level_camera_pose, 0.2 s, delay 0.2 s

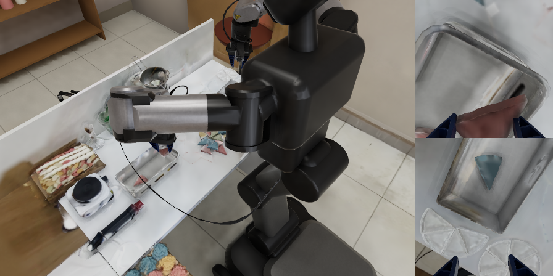R 149 846 1156, 0 100 0, -100 0 8, 39. L -177 911 681, 4 100 -2, 99 -4 -14, 42. Camera 1011, 0 77 63, 100 0 0
R537712539500600500400500508039 L456728420504600498599496486042

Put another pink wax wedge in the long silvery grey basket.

R537712539500600500400500508038 L441726408500600500600500507038
